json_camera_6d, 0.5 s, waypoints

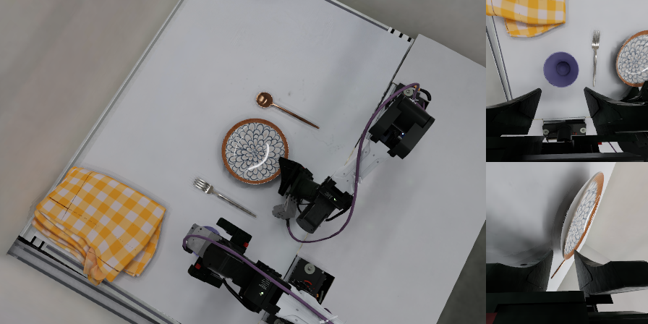R 122 10 1208, -70 -35 62, -50 -38 -78, 44. L -64 221 1040, -53 -19 82, 52 -84 14, 95. Camera 1224, -1 -17 -98
{"right": {"position": [0.122, 0.010, 1.208], "rotation": [-0.509, 0.856, -0.095, -0.495, -0.381, -0.781], "gripper": 0.044}, "left": {"position": [-0.064, 0.221, 1.040], "rotation": [-0.666, -0.505, -0.549, 0.521, -0.842, 0.142], "gripper": 0.095}}

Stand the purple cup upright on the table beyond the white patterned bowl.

{"right": {"position": [0.160, -0.003, 1.164], "rotation": [-0.620, 0.754, -0.216, -0.502, -0.593, -0.630], "gripper": 0.044}, "left": {"position": [-0.068, 0.221, 1.047], "rotation": [-0.667, -0.491, -0.561, 0.504, -0.851, 0.146], "gripper": 0.096}}
